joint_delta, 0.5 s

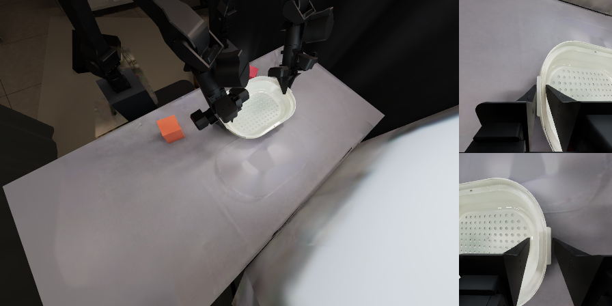R joints 30 114 81 -33 2 36, 403 -27 48, 36 17 -92, -7 -97 -21, 37. L joints 9 102 60 -15 18 3, 426 268 53, 56 -21 -80, -5 -97 22, 13. Camera 584 -209 441, -20 29 -94, 62 78 11

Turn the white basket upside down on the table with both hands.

R500507495513502502501 L500500500500500500496
